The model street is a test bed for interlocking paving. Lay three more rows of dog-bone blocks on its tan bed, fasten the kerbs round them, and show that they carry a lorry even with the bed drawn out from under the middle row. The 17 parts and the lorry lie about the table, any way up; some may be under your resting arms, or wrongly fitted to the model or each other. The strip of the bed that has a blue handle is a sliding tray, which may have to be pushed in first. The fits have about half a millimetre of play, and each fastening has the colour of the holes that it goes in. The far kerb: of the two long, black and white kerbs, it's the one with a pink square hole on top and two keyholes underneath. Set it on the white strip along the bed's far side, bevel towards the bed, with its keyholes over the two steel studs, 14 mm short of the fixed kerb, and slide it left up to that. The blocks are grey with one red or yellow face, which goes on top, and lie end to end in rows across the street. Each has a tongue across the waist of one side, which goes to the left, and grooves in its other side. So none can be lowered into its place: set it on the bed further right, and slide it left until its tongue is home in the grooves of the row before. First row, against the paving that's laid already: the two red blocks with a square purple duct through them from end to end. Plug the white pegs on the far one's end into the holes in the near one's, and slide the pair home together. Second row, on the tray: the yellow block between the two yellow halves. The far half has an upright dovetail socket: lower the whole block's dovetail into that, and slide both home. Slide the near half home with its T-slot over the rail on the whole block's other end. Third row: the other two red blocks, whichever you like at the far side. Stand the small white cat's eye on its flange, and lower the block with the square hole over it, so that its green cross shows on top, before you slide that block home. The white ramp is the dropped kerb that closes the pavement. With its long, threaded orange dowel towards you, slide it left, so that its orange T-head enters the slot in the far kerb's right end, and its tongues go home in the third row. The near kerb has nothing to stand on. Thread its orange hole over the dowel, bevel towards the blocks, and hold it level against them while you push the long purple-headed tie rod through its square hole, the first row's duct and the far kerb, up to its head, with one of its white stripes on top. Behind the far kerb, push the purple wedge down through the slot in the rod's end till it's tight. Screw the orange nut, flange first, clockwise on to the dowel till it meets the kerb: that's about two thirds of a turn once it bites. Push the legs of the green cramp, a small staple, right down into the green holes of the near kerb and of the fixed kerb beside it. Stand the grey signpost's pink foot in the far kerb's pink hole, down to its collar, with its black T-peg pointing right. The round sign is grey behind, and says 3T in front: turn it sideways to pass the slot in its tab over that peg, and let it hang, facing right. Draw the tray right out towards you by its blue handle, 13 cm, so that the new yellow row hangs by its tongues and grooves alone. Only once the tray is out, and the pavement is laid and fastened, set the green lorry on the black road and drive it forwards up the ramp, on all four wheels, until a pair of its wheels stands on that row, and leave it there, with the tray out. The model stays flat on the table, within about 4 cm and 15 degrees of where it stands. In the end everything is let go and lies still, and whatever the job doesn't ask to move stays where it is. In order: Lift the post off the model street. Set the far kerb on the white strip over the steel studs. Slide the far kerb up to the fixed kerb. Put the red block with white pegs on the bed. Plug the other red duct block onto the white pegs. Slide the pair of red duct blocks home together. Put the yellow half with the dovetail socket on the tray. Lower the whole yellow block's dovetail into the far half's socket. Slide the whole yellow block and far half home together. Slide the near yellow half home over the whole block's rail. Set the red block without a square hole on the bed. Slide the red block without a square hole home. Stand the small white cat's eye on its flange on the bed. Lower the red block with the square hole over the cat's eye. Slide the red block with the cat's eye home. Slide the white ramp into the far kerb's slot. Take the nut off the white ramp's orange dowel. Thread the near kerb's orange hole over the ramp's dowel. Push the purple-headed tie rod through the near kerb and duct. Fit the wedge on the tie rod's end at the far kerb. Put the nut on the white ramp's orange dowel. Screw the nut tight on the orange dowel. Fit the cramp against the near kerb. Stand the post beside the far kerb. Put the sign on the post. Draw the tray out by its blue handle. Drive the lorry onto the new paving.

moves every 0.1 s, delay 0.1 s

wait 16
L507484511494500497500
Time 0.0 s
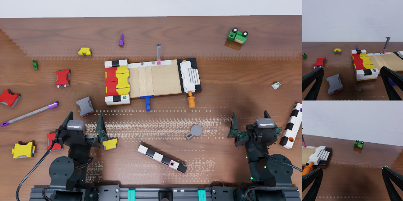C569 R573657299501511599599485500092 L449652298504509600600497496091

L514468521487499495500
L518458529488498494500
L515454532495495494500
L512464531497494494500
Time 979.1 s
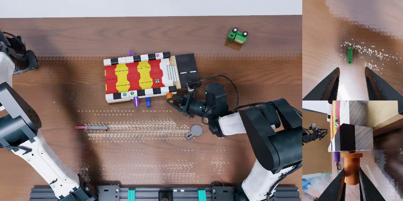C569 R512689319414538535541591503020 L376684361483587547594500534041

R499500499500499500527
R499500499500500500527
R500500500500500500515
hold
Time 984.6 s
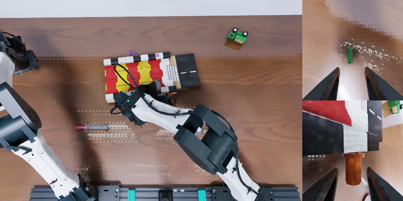C569 R517691320558565549572431508045 L376684361483587547594500534041

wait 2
R501499502
R503499504
R502499503501500499495
R503499502500500499495
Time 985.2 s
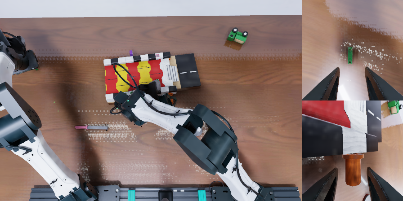C569 R517690320558565550572431507045 L376684361483587547594500534041

R503500503500500499495
R502500503500500499495
R503500502500500499495
R502500503500500499495
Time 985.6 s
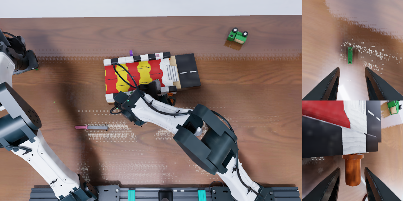C569 R517690320558565550572431507037 L376684361483587547594500534041

R502500502500500499495
R502500503500500499495
R502500503500500499495
R502500503500500499495
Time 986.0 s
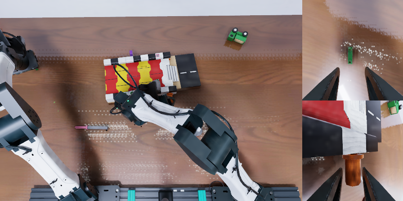C569 R517690320558565550572430507031 L376684361483587547594500534041

R502500503500500499495
R502500503500500500495
R502499503500500500495
R502499502500500499495
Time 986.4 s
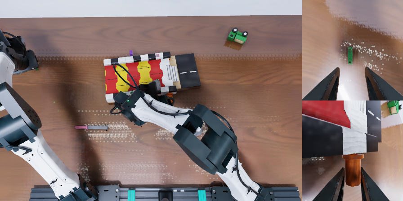C569 R517690321558565550571430507024 L376684361483587547594500534041

R501499501500500499495
R501500501500500500495
R501500502500500500495
R501500502500500500495
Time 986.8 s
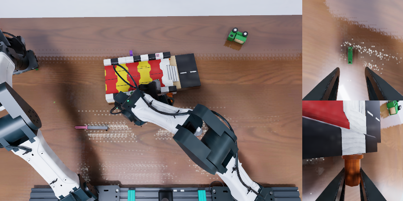C569 R517690321558564550571430507021 L376684361483587547594500534041

R500501501499500507509
R500501501498500514500
R499501498497499520500
R498501498494500523500
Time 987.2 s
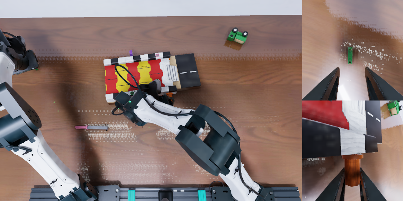C569 R517690321554566552575434506021 L376684361483587547594500534041

R498501497493499524500
R498501497493499524500
R498501496493498525500
R498501496493498525500
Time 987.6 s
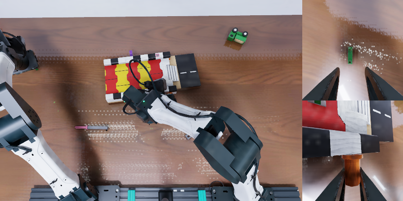C569 R516691321538578551588453507021 L376684361483587547594500534041

R498501496493498525500
R497500496493498525500
R497500496493498525500
R497500495493497525500
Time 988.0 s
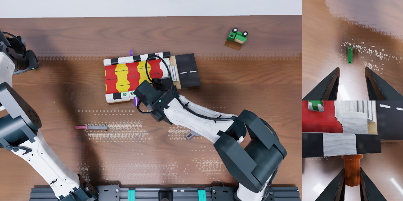C569 R516691321518586548597476508021 L376684361483587547594500534041

R497500495493497525500
R497500495494497525500
R497500495494497525500
R497500495494497525500
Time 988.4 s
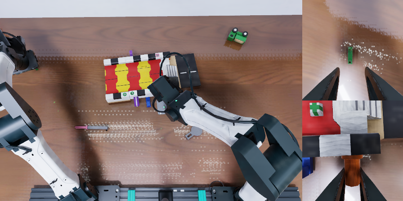C569 R515691321496589545600500509021 L376684361483587547594500534041

R496499495494497525500
R496499495495497525500
R496498495495497525500
R497497493495497524500
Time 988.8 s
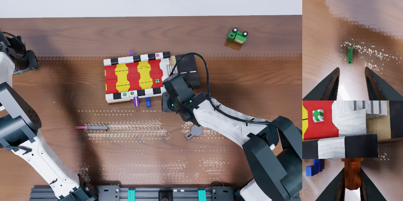C569 R514692322475587543597524509021 L376684361483587547594500534041

R497495489494496524500
R497494488494496525500
R498493488494497525500
R498493488494497525500
